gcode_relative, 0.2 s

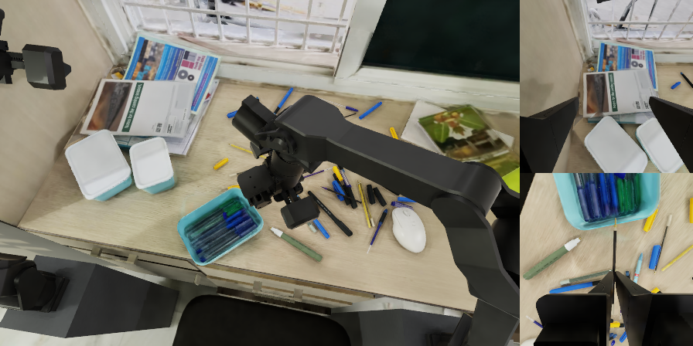R 256 -52 90, 8 6 -99, 85 51 11, 1. L 355 399 276, 74 2 -67, 0 -100 -2, 86. Camera 15 -43 600, 48 6 -88, 13 -99 0

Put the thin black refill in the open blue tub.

T1 G91 G1 X-28.0 Y44.5 Z2.6 A0.0 B-1.1 C5.8 S0.0
